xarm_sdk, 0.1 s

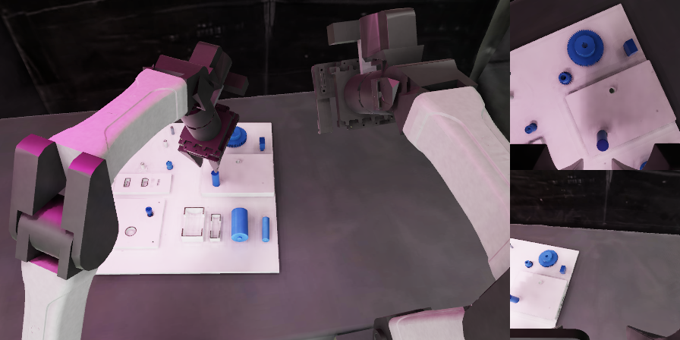R 340 -246 220, 75 1 -66, 2 -100 0, 73. L 399 -17 90, 32 -20 -93, -56 -83 -1, 32. Camera -124 0 706, 62 -13 -77, -20 -98 1
right.set_servo_cartesian([339.9, -246.1, 220.4, 179.7, -48.6, 1.4])
right.set_gripper_position(835)
left.set_servo_cartesian([399.4, -16.7, 89.9, -179.3, -22.1, -34.1])
left.set_gripper_position(363)

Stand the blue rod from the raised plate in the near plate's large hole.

right.set_servo_cartesian([339.8, -246.0, 220.2, 179.7, -48.6, 1.3])
left.set_servo_cartesian([392.6, -19.5, 83.2, -179.6, -19.9, -34.4])
left.set_gripper_position(365)
